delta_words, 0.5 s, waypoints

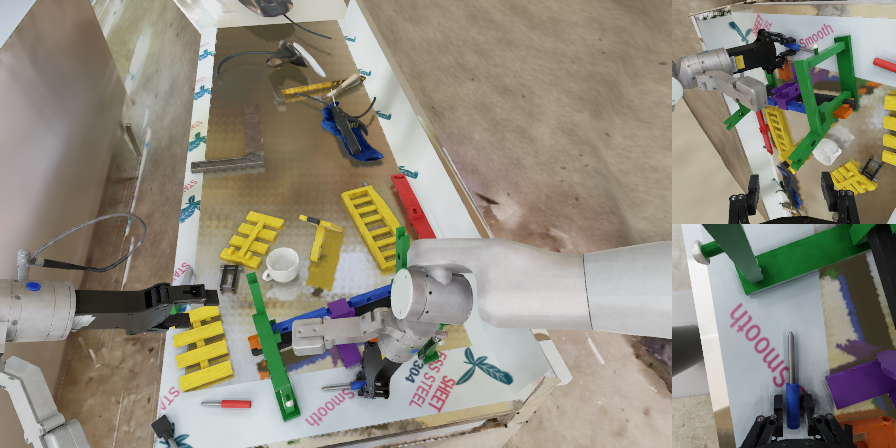R 47 677 282, -27 96 -1, -6 -1 100, 19. L -176 450 278, 67 63 40, -68 73 -1, 61. Camera 694, 0 73 68, 100 0 0

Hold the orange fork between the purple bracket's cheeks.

R right 3 up 8 near 1 tipaway 0 close 2 L right 0 open 1
